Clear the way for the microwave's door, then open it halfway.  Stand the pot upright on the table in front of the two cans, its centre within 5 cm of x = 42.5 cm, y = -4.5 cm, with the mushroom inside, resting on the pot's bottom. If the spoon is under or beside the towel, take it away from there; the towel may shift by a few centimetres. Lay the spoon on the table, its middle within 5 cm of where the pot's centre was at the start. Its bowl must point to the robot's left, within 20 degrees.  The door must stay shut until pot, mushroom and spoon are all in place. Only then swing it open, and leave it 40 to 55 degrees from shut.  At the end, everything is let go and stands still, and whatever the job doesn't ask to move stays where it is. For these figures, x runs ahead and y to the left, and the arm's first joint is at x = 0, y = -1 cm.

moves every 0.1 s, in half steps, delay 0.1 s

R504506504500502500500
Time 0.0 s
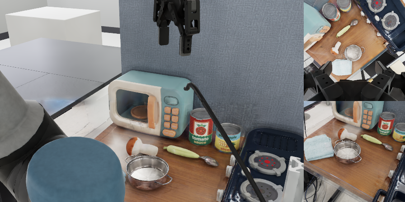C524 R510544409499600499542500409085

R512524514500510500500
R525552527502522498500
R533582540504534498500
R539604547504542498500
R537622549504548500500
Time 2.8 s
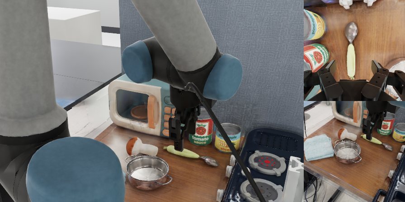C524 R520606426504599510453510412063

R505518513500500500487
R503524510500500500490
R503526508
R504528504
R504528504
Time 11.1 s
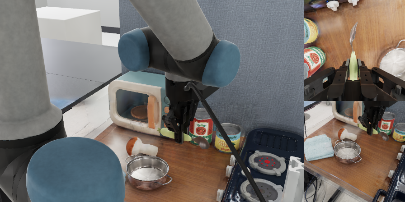C524 R517602424503600504442505419013

R501500476498468498490
R502500470498462498490
R501500478498472500490
R503500478498474500490
R501500476498470500490
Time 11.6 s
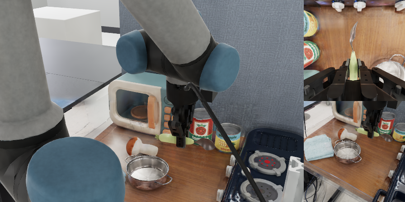C524 R518602419503600503462504408013

R501500478500474500490
R501500478500472500490
R501500476498470500490
R501500478498472498490
R501500478498474500490
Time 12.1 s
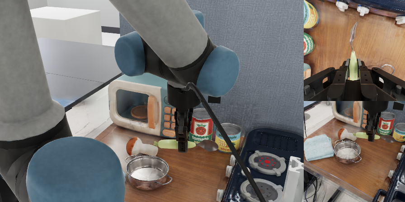C524 R518602414503600503483504401013

R501500474498468500490
R503500478498474500490
R501500478498472498490
R501500474498470498490
R501500476498472500490
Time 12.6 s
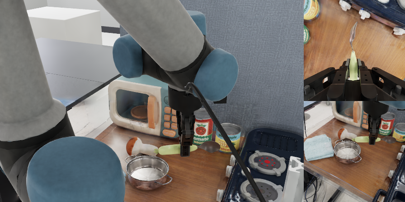C524 R518602409503600503505503400013

R503500476498474500490
R501502474498470500490
R501500478498474500490
R500502480498472500490
R501502478498466500490
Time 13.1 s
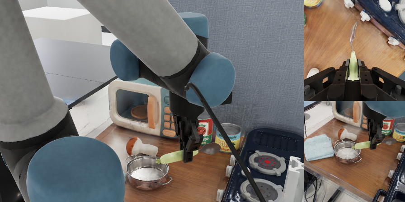C524 R519603404503600502527501404013

R501504472498454498490
R501504474498456498490
R501508476498456500490
R503508476498456500490
R503510478498456500490
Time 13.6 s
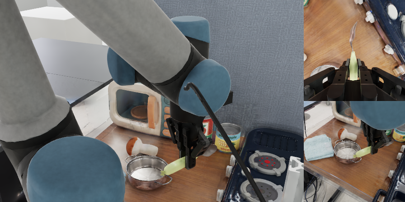C524 R519604399503600502557500418013

R500510480498456498490
R500512482496456498490
R502512482496456498490
R502512484496456500490
R502512484498456500490
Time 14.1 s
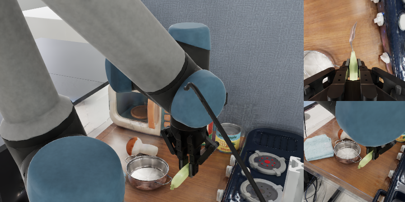C524 R519606394504600501582497443013

R500512484498456500490
R500514482498456498490
R500514484498456498490
R502512484498456498490
R502512486498456500490
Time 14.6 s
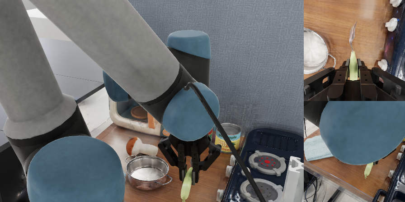C524 R520609391505600501597496478013

R499512488496456500490
R499512490496460500490
R499514490498462500490
R501522490500478500490
R499530490500490500490
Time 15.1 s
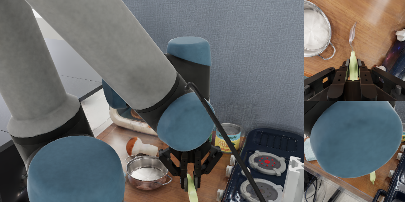C524 R520611389505600501600495506013

R499524494
R498518498
R500508500500500500514
R498504500500500500512
R498500498500500500531
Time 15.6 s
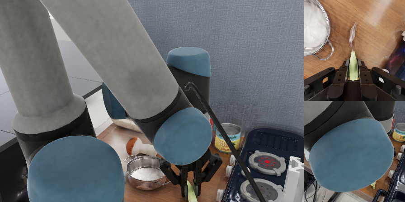C524 R520615388505600501599495508022

R498500498500500502522
R498498498500500502517
R498496500500500500505
R500470502
R500448502
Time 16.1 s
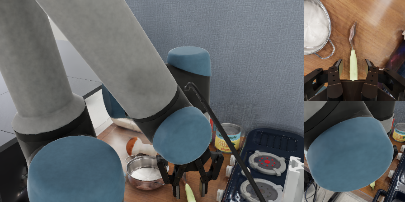C524 R520615387505600501600495508044

R492422519500500500486
R482416534500500500486
R484442530500500500488
R495474511
hold
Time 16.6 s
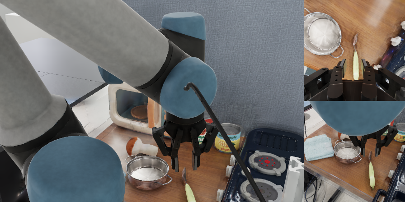C524 R517601392505600501600495508031

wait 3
R491502523497486508500
R469508573493454525500
R442518618489428541500
R438522612490432537500
R463516560494464519500
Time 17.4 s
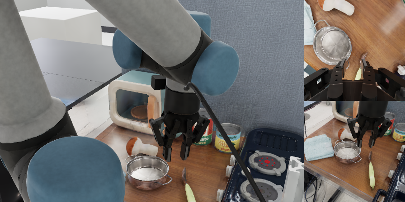C524 R509603408486599494590515541031

R488506517497490506500
hold
hold
hold
hold
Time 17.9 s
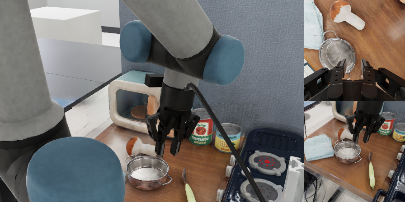C524 R508604410484598492588518545031

R498508500
R498514500
R496524500
R494528499
R492532499
R492532497
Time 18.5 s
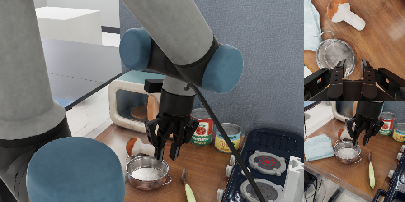C524 R507608410484598492588518545031

R494534497
R492534497
R494522497500500500490
R496508498500500500490
R498500498500500500482
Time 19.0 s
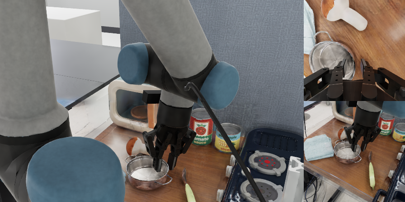C524 R506614410484598492588518545025

R500500500500500500490
R500500500500500500481
R500498500500500500489
R500498500500500500491
R500498500500500500492
